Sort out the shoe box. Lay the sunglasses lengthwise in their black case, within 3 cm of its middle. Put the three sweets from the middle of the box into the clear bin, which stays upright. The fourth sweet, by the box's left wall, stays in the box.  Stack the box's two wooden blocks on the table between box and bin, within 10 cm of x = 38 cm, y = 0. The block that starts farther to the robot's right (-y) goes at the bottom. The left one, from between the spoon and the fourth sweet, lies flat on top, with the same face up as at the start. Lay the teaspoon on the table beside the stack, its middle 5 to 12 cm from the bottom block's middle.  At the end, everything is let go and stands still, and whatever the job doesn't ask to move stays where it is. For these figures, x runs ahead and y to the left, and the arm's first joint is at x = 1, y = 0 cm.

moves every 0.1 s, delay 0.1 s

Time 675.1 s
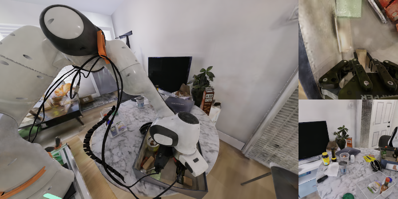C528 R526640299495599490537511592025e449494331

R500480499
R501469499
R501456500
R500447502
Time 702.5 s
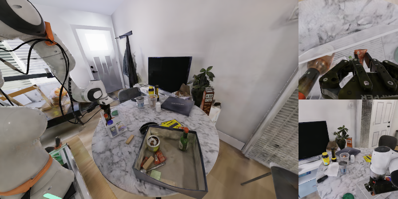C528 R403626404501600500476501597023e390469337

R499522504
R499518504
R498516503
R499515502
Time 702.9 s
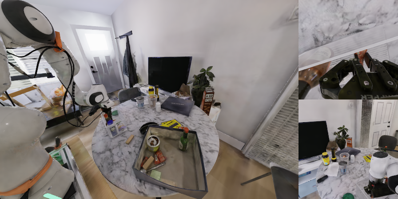C528 R404633404501600499476501597023e390473343

R499514502
R499513502
R499513502
R499513501
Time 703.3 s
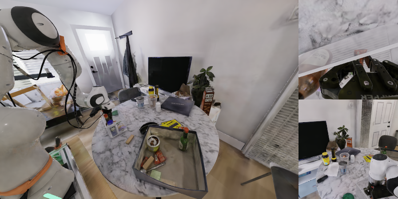C528 R404636405501600499476501597023e390476345

R499511501
R499507501
R499504501
R499502501
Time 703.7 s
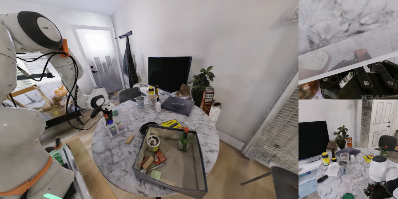C528 R404639405501600499476501597023e391478347

hold
hold
hold
hold
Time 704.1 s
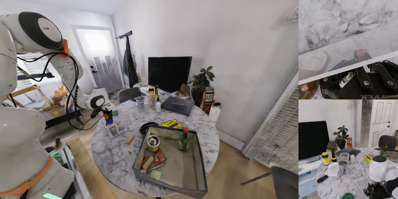C528 R403639405500600500476500597023e391478347

hold
hold
hold
hold
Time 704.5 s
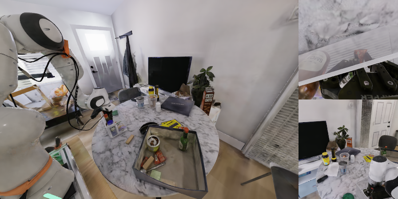C528 R403639405500600501475499597023e391478348

hold
R500499499500500500514
R500499499500500500510
R500499499500500500510
hold
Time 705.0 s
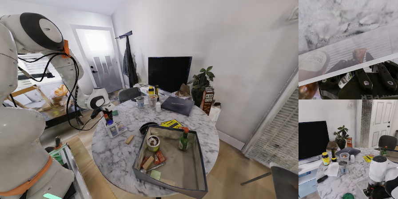C528 R403639405500600501475499597032e391478347

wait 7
R500486500
R500474500
R500452499
R500434497
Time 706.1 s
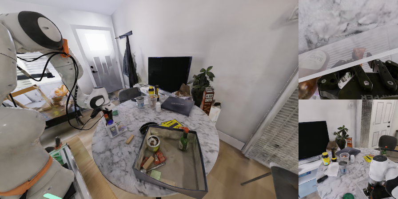C528 R403637406500600502475498597033e391476345

R499420494
R497412492
R497413488
R499417486497500500500
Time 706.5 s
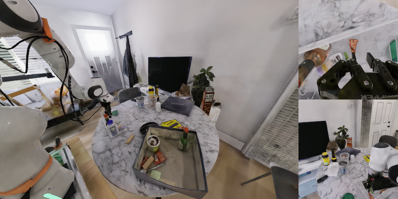C528 R404617408500600503474497597033e391466332

R508428478497500500500
R516438471497499500500
R525454464497499500500
R530466460497499501500
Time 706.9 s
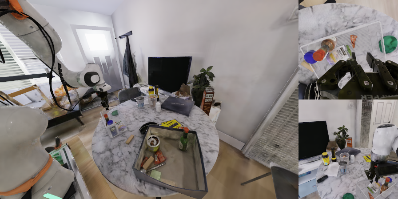C528 R406596405498600502472498596033e395457313

R534473458497499501500
R526482468
R527486468498498500500
R528490466498497500500
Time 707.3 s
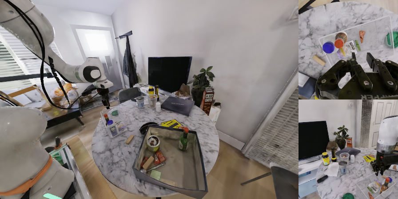C528 R414589396496600501472498596033e399454301

R533491462497497500500
R528492468498497500500
R530493467498497501500
R531494465498497501500
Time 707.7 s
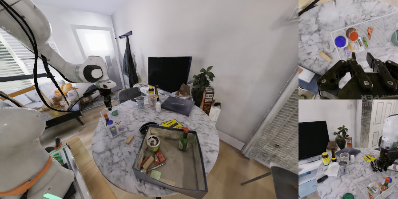C528 R421588387495600500470498595033e401454294

R535495461497497501500
R529496468498498500500
R529497468498497501500
R530498466498497501500
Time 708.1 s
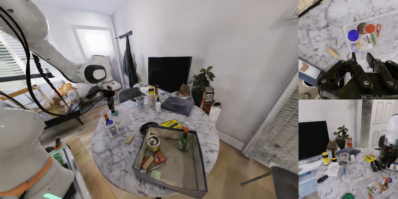C528 R430588379493600500468498595033e403454287

R534499462497496501500
R529499469497497501500
R529500468498497501500
R531501467498497501500
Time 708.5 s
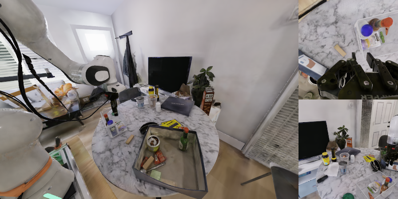C528 R438589370492600499465498594033e404454283

R535503462497497501500
R529501468497497501500
R529502468497497501500
R530503467497497501500
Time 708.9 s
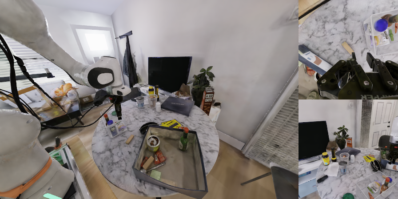C528 R446590362490599498463498593033e404454281

R535505463497497501500
R529504469497497501500
R531506467497497501500
R533508466496497501500
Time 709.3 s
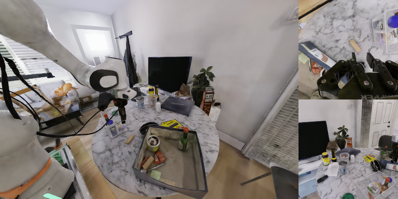C528 R453592354488599499461497592033e405454279

R537510462495497501500
R533509468495497500500
R536509468495497500500
R540510468495497499500
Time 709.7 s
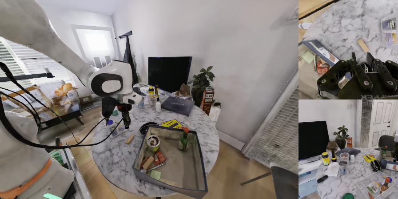C528 R459594346485599498458496591033e406455279

R545511465495497499500
R539509471495498499500
R541511471495498499500
R541512471496498500500
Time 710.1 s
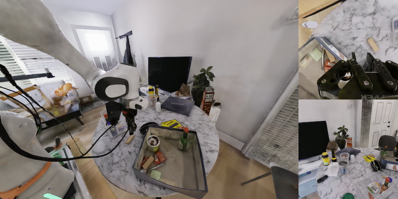C528 R467597337485599496455497589033e408455282

R545515467496498500500
R540512473496499499500
R542513471495498499500
R543515470495498499500
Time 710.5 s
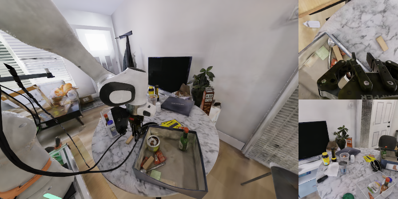C528 R474601329483598496454496588033e411455290

R546517466495498499500
R541514470494498498500
R542516469494498498500
R543518470494497499500
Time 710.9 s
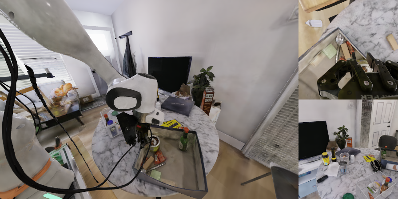C528 R482605322481598495452495588033e414457301

R544520469495497499500
R541525472494497499500
R535527477494498499500
R529525484495498499500
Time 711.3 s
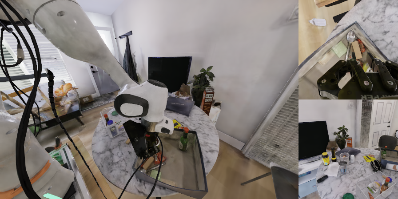C528 R490611314481598494451496587033e419461312

R523524491496498499500
R519521496497499499500
R516518499497499499500
R515514500
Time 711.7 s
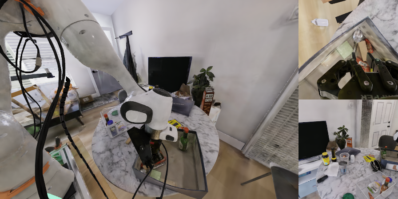C528 R492618311481598491450498586033e425466319

R515512500
R515511500
R515510500
R515511499
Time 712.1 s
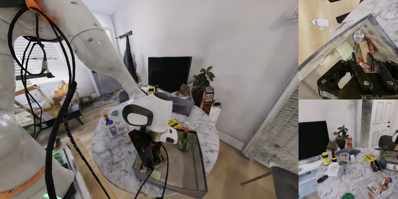C528 R492621311480598490449498586033e427469322

R515508500
R514506500
R514503500
R514502501
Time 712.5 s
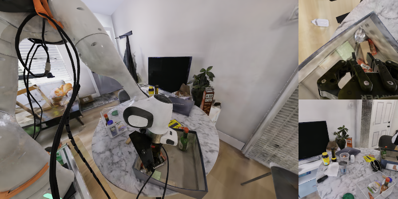C528 R492624310480598490449498586033e429470323

R514501501
R514501501
R512501500
R508501500
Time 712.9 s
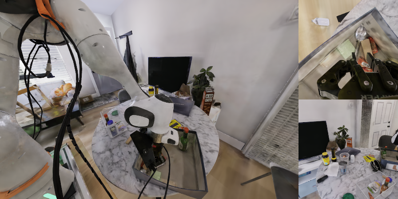C528 R494624311481598490449499586033e429471324

R504501499
hold
hold
R498499501
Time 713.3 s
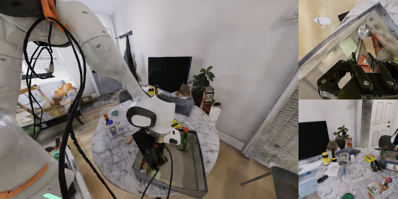C528 R496624310482598489449500586033e430472325

R498499501
R498499501
R498499501
R498499501
R498499501
R498499501
R498499501
R498499500
R498499500
R499498500
R499499500
R499499500
R499499500
R499499500
R498509501501502500482
R497519501501503500482
R498527500500502500485
